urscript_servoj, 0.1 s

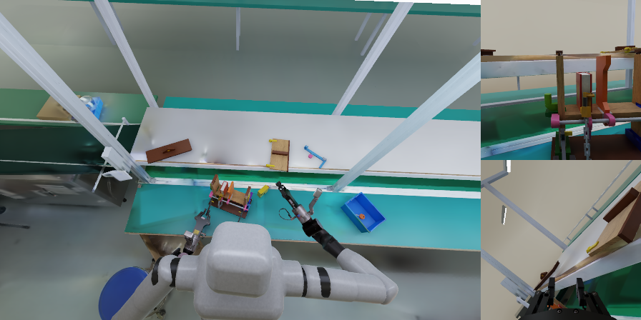R joints -12 70 -32 -111 112 -22 39, 406 -179 262, 74 63 23, 52 -32 -79, 28. L joints 42 36 20 -101 -14 -41 12, 296 194 78, 95 -30 2, -30 -95 0, 14. Camera 12 8 1196, 49 1 -87, 6 -100 2
servoj([-0.2019, 1.2257, -0.5669, -1.9443, 1.9630, -0.3768, 0.6750]) # right
rq_move(152) # right
servoj([0.7285, 0.6196, 0.3517, -1.7683, -0.2382, -0.7130, 0.2101]) # left
rq_move(204) # left

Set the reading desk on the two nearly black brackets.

servoj([-0.2008, 1.2178, -0.5690, -1.9419, 1.9595, -0.3768, 0.6696]) # right
rq_move(148) # right
